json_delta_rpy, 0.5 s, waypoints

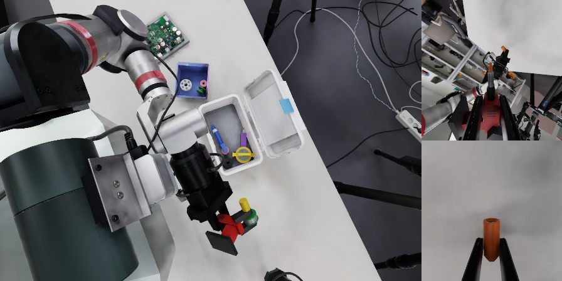R 229 -414 46, -19 3 -98, 13 99 0, 24. L 165 -123 305, 4 -91 -42, 78 29 -55, 26. Camera 182 -23 918, 6 14 -99, 91 -40 0

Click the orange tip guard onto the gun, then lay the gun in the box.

{"right": {"grip": 0.00}, "left": {"position": {"x": 8.4, "y": 2.4, "z": 9.9}, "rotation": {"roll": -2.4, "pitch": 1.6, "yaw": 2.5}, "grip": 0.00}}
